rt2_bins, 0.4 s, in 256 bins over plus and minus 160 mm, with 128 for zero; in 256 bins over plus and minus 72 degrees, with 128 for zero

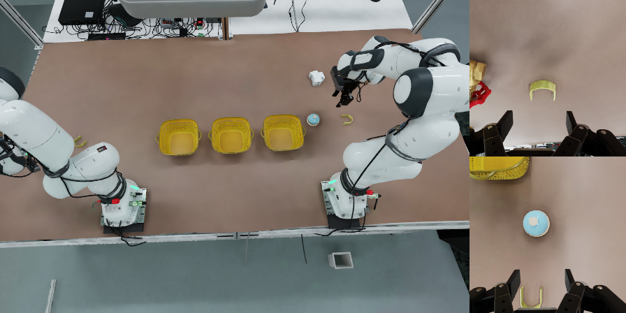R 411 -530 130, -10 15 -98, 99 8 -9, 64. L 250 829 73, 53 -46 -71, 66 75 1, 75. Camera -303 -4 1197, 37 -1 -93, -3 -100 -1

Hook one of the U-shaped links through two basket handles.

0 107 69 101 132 124 128 38 128 128 127 128 128 128 38
